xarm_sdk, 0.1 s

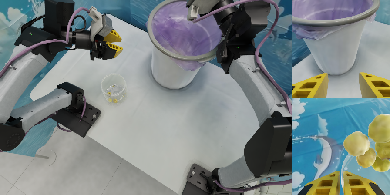R 418 28 435, 55 79 27, 2 -34 94, 3. L 206 198 278, 58 -73 -37, -78 -62 -1, 37. Camera -99 -69 758, 35 18 -92, 49 -87 1
right.set_servo_cartesian([418.0, 28.0, 435.4, 73.8, -11.9, 148.6])
right.set_gripper_position(28)
left.set_servo_cartesian([206.2, 197.5, 278.2, -178.6, -68.2, -52.9])
left.set_gripper_position(329)

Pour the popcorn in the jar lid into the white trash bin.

right.set_servo_cartesian([422.6, 27.0, 437.2, 76.8, 3.4, 144.8])
right.set_gripper_position(0)
left.set_servo_cartesian([206.1, 197.5, 277.9, -178.8, -68.2, -52.9])
left.set_gripper_position(330)
